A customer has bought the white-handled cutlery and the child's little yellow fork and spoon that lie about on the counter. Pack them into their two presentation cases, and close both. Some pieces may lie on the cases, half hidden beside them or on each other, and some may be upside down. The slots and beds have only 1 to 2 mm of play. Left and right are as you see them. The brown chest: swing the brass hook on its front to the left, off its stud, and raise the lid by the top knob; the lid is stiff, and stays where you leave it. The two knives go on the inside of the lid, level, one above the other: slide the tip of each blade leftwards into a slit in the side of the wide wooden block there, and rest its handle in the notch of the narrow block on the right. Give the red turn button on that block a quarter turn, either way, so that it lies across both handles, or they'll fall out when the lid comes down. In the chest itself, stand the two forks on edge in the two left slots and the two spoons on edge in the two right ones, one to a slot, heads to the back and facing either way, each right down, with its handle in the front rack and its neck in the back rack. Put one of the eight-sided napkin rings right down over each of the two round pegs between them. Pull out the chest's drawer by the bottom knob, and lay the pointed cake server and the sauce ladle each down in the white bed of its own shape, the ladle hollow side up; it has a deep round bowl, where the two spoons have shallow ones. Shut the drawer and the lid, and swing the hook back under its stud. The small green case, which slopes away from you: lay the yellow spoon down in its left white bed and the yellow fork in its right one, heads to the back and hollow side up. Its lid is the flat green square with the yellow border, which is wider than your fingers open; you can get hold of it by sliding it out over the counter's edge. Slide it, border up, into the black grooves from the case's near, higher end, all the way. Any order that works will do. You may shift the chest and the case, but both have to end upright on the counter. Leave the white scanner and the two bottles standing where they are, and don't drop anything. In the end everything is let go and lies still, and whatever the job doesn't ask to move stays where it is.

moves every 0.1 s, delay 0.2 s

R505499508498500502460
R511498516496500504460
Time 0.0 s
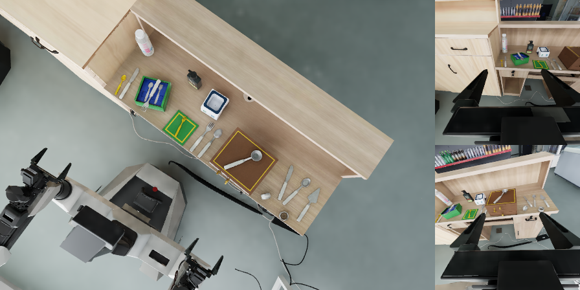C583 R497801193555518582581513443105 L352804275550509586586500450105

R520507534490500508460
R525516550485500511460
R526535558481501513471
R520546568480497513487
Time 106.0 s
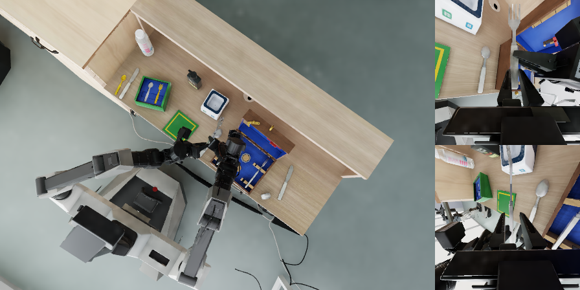C583 R495842299459567562563570467028 L491840292579549538561429464015

R499499501501500500473
R500499501501500500473
R499499500500500501487
R500499500500500500494
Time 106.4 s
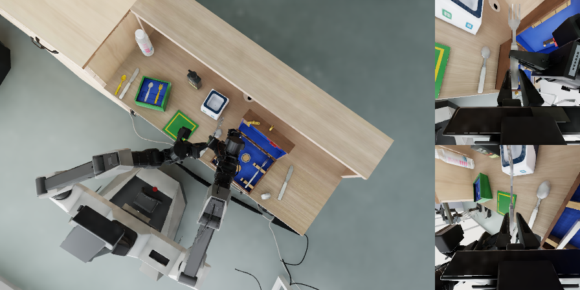C583 R495843301459566563564570468007 L491841292579549537561429464015

R500500500500500500494
R500500500500500500494
R500499500
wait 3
L500500500500500500516
L500500500500500500516
L500500500500500500512
hold
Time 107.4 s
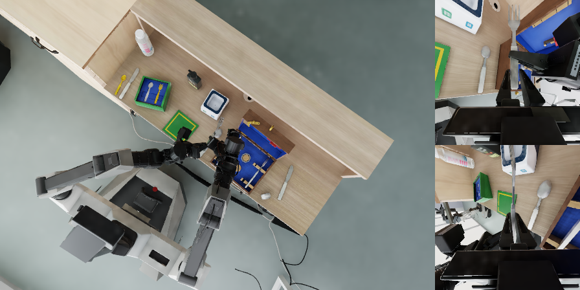C583 R495843300458566562563570468007 L491841292579549538561429464029

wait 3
L495495496
L490490492
L483486491
L480487489
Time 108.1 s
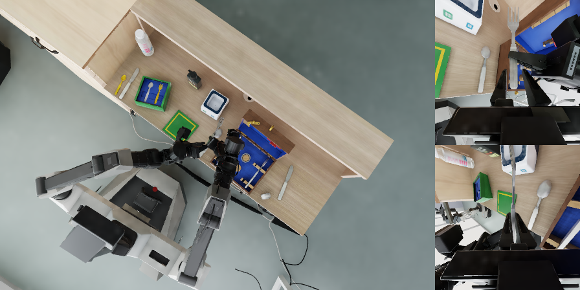C583 R495843300458566562563570468007 L490838292579548539561429464030

R507501494496502495494 L484492491
R513502488492503489494 L489495493
R524505478485504481494 L494509494505502506507
R533504472481506473494 L496522492511503511507
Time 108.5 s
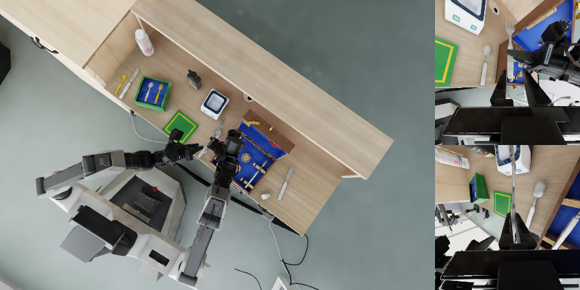C583 R497846298465574558567563461007 L484834289579548538560429464030

R535503469480507471494 L497538487520503520500
R533503469480506472494 L497552483528504528500
R524509476484504479494 L498555479528505530500
R518516483487503485494 L498552481527505528500
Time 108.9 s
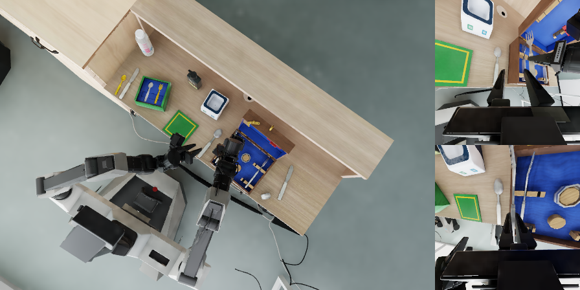C583 R513850285507594534579516441007 L482845287567554552574460446036

R508518491492501492494 L499543486519504519500
R499519497497499499494 L500538489510502511500
R497512499 L500526495505501506500
R498505498 L500516498
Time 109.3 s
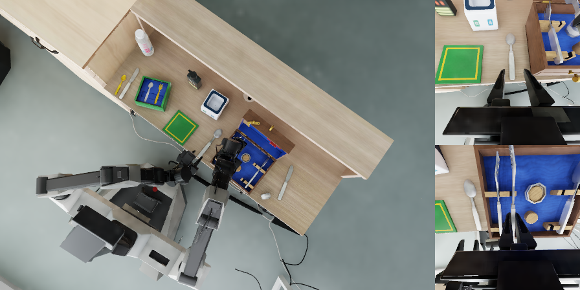C583 R518853281521594525579499438007 L481862282553555564578499437036

L500508499
L501502499
hold
hold
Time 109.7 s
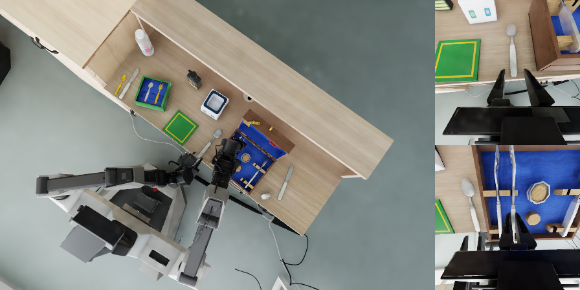C583 R518855281521595525579499438007 L481865282552555565577502437036

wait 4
R500503500 L500508502499499499500
R500506500 L501514505
R499508500 L501521507499498500500
R499508500499500500494 L502522507
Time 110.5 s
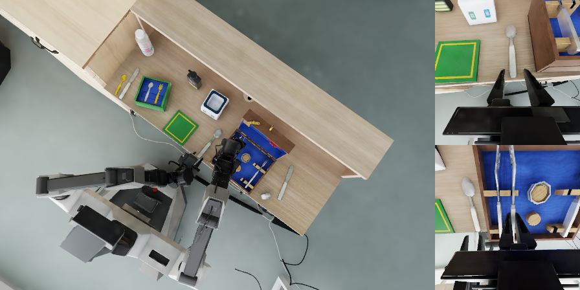C583 R518855281521595525579499439007 L482867282552555565577501437036

R500506500 L501517507
R500505501 L500512506
R500505500 L500505504
R500505500 L500502504
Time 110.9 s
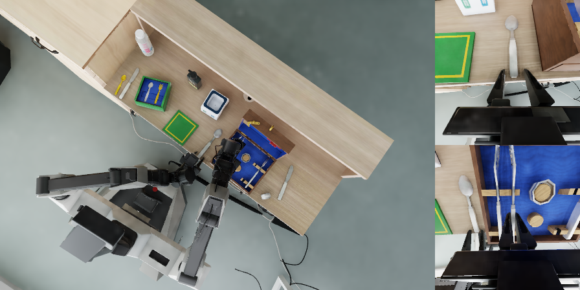C583 R518858281520595524579499439007 L483873283551555566578501438036

R500505500 L499502503500499500463
R500505500 L498502503500499500463
R502507499 L499502503500499500478
R503510498 L499502502500499500485
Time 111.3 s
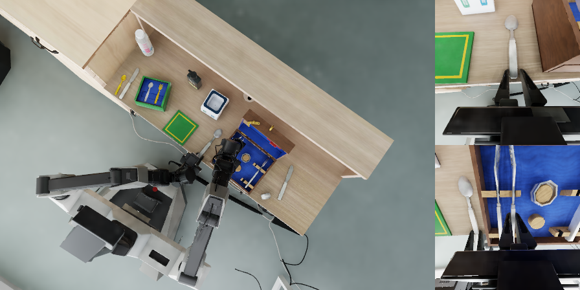C583 R518859281520595525579499439007 L483873283552555566578501438016

R502510498 L499503502500500501485
R500507497 L498502502500500501485
R500504498 L498502502
hold
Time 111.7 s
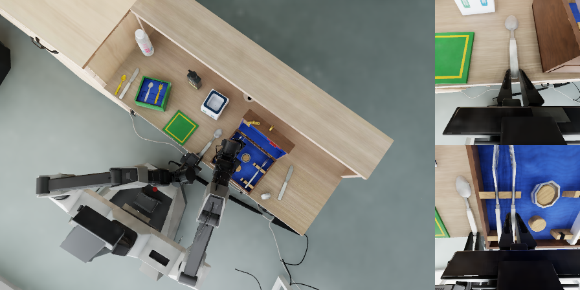C583 R518861281520595525579499439007 L483873284552555566579501438016

L500491499
L501480498
L501479498
L503478498
